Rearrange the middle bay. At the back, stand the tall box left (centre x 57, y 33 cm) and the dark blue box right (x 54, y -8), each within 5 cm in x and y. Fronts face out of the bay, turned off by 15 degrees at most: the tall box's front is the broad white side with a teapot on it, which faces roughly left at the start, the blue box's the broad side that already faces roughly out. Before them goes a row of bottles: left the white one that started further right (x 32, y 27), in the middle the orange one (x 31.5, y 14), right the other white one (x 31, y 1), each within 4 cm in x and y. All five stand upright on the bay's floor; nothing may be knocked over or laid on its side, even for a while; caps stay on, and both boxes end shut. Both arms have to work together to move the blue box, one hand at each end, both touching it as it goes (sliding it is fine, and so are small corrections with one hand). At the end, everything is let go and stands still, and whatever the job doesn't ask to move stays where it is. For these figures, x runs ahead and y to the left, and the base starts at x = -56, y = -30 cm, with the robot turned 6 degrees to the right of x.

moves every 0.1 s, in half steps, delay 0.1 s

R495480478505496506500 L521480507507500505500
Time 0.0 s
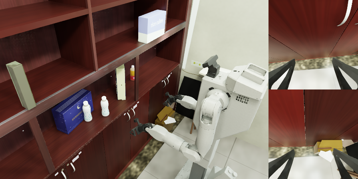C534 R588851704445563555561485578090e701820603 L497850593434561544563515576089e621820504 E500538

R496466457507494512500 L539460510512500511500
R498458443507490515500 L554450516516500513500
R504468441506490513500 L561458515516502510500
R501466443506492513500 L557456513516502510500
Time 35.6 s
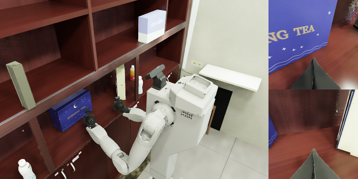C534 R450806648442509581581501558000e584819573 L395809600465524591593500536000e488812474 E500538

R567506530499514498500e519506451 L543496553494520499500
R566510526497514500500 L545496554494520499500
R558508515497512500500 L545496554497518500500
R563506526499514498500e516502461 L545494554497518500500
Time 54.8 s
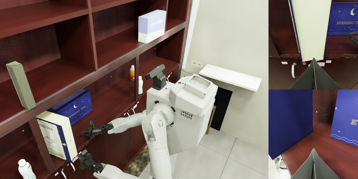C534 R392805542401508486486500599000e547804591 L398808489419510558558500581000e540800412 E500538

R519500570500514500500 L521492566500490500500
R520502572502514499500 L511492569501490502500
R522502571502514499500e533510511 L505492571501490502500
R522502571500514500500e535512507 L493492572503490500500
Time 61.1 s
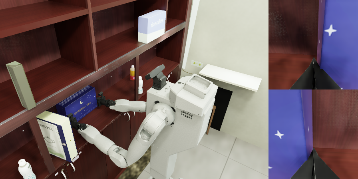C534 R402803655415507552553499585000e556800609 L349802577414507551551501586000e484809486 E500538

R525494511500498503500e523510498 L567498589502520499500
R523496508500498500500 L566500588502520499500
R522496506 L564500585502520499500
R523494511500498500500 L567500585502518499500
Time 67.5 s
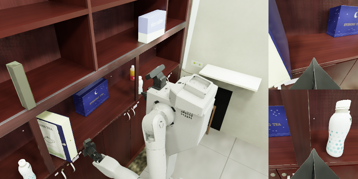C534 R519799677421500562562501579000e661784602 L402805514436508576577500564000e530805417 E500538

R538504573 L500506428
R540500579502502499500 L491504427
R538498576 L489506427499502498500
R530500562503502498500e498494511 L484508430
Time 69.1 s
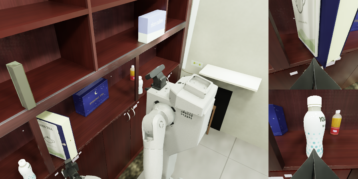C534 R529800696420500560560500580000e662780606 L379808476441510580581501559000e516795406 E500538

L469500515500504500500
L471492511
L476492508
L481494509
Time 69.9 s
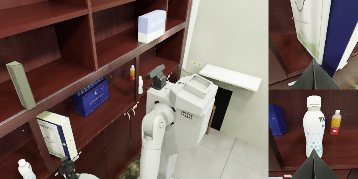C534 R529801697420500561561500580000e662780606 L372809481443511582582500557000e508796409 E500538

L489496505
L494496502
L496496498
L498498497
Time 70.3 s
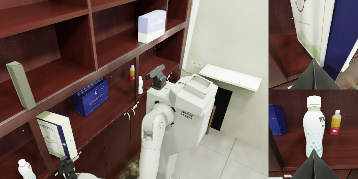C534 R529800697420500561561500580000e662780606 L370808482443510582582500557000e506796410 E500538

L498498497
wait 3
R500500500500500500540 L486498518499504498500
R500500500500500500540 L473500534499506498500
R500500500500500500540 L476494545
R500500500500500500540 L487488547498504501500
R500500500500500500540 L505494548
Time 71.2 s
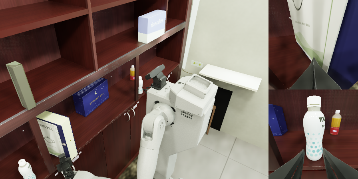C534 R529800697420500561561500580050e662780606 L366808488445511583584500555000e501796412 E500538

R500500500500500500532 L516500550
R490500507500500500516 L529500560
R479500515500500500505 L537502567500506497500
R463496527 L538504569500508497500
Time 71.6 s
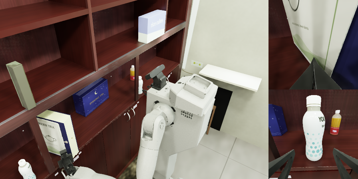C534 R528801697421500561561500579089e661781607 L367808495444512582583502556000e500797413 E500538

R454494536 L533504565502506499500
R452488540 L528504566
R453486541 L527502567502506499500
R454490538 L526502570500508497500
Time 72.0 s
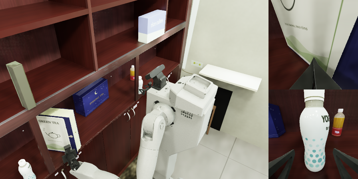C534 R520801703421500561561500579089e653784612 L371808505445512582583501556000e501800417 E500538

R453492537e448526520 L524502567500506497500
R462492530e455524513 L519500568502506499500
R470490524 L517502567502506499500
R483498507 L512502568502506499500
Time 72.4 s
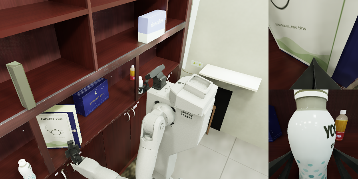C534 R512799711421499561561500579089e645787617 L374808516447513584584501554000e499802421 E500538

R493502500 L508502566502506499500
R499504498 L505500565502506499500
R498504497 L503500562
R499504496 L499500557502504499500
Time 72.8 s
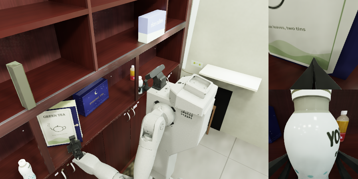C534 R511799712421499561561500579089e643788618 L375808528450512585586501551000e496803426 E500538

R499504496 L498500548
L497500540500504500500
L499500526
L499500523e496508522
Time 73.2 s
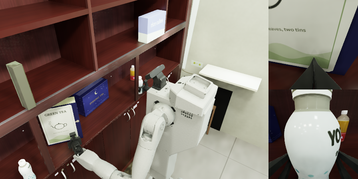C534 R510799712421499561561500579089e643788617 L374808536451512587587501549000e493805431 E500538

L499502523e498508524
L500502524
L501502522500502497500
L501504522
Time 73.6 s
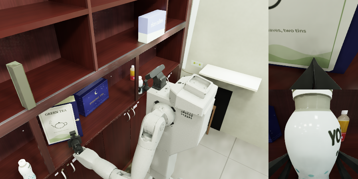C534 R510799712421499561561500579089e643788617 L373808539452512587587501548000e492805434 E500538

L499504523
L500504520
L503504515
L504504509
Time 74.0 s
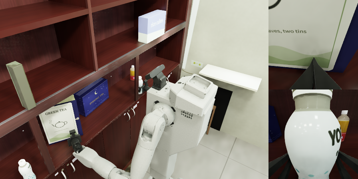C534 R510799712421499561561500579089e643788617 L373807541452512587588501548000e490806436 E500538

L505504506
L505506506
L505506506
L505504506
L505504506
L504504505
L504504505
L504504505
L504504502
L504504502
R500500500500500500460 L506504491500504500540
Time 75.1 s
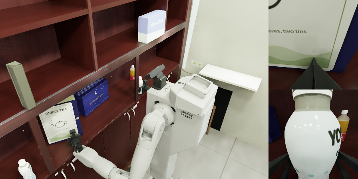C534 R510799712421499561561500579089e643788617 L372807542452512587588501548000e491806436 E500538

R500500500500500500460 L506502481500504500540
R500500500500500500460 L497498475500506500540
R500500500500500500460 L482496469501508502540
R500500500500500500460 L468490476500506503540
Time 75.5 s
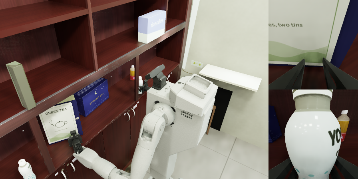C534 R510799712421499561561500579056e643788617 L375810541457514589590499544050e490805435 E500538

R500500500500500500460 L459486485501502504532
R500476500500500500460 L464482509502500503516
R500452500 L470484524502496503505
R504444492 L476488535501492502500
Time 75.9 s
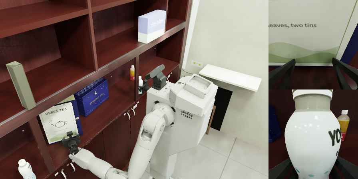C534 R511799711421501561561500579056e644788617 L369809540459514590591500542089e486804437 E500538

R506434488504498505490 L478490541501488502500
R513434481505496506490 L476490545501486502500
R520438473506494505490 L477492544503486500500
R529458454505492504490 L478492545503484500500
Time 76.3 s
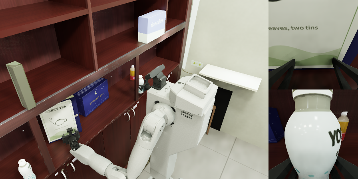C534 R513793707420503560560501580056e649785616 L365809548452513586587501549089e484805444 E500538

R533476439505490504490e549488462 L477492546503482500500
R532482435504490505490e546492454 L477494544503482500500
R528480433504492505490 L476494545503480500500
R523480429504492505490 L475494543500476500500
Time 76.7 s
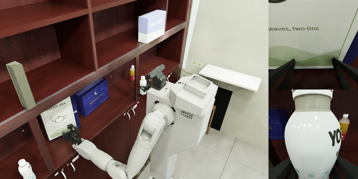C534 R520792696417503555555501583056e658782610 L361809557441513580581500559089e484808454 E500538

R517478431504490505490 L475494540500476500500
R501474433505492506490 L472494540503476500500
R489472431505494506490 L468496538503474500500
R482472431505492506490 L468496538502474499500
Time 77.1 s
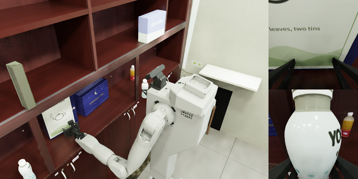C534 R523793682414504551551501586056e665780603 L357809566429513569570501572089e484810466 E500538

R474472437505494506490e498516477 L485496521502482499500
R465472441505496506490e489522481 L497494502503488500500
R459468443503496508490 L504494492501492502500
R454466444505494506490 L519496469
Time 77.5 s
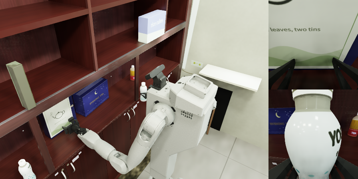C534 R518794668412504547547501588056e665782599 L354808571421513560561500579089e486810474 E500538

R452464451507496507490 L534496451
R446460453506496508490 L532502432
R443462452504496509490 L524504421501496502500e541514448
R443460455506498508490e459540495 L515500415e537510449
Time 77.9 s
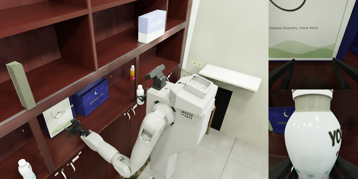C534 R509794657410505544544501590056e661786598 L361807564421512560560500580089e492813468 E500538

R444460457506498508490e455542493 L514496421
R443460455504498509490 L512496422501498502500
R443462455504496509490 L509494417
R442462458504496509490 L510494416500496503500
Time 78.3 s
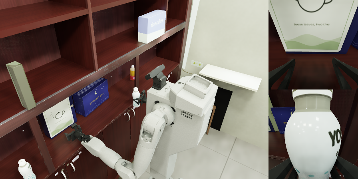C534 R499794646410505542542501591056e654793597 L364807550420511559559500581089e498814459 E500538

R443460462505498511490 L512494417
R443460462507500510490 L513496419502498503500
R441462459504498509490 L513494419
R441464459503498508490 L511494420
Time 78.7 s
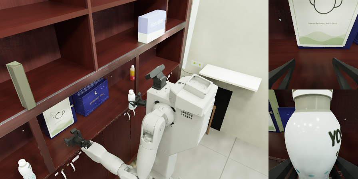C534 R488794636409504540540500592056e645799596 L367807535419511558558500581089e504814449 E500538

R441462464504500509490e438538483 L511492420501498504500
R441462464504500509490e437538479 L511490420
R442466461501498509490 L512492422
R442468458503498508490 L512494422501498502500
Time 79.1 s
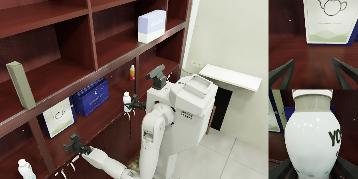C534 R478794627408504538539500592056e635806593 L370806521419509557558500582089e510813440 E500538

R443464462504500509490 L510490419
R441462464504500509490 L511490420501498504500
R440464462503498508490 L510492421
R442464461501498509490 L508492423
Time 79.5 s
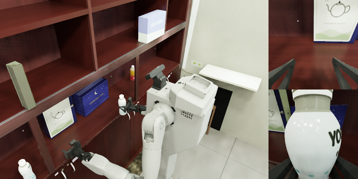C534 R467794617407504537537500593056e624811590 L372806507418508557557500582089e516811431 E500538

R443464462503498510490 L507490421501498504500
R442466461504500509490 L505488422
R441468459503500508490e432520471 L502492422
R439464460501498509490e432518468 L498490422502500503500
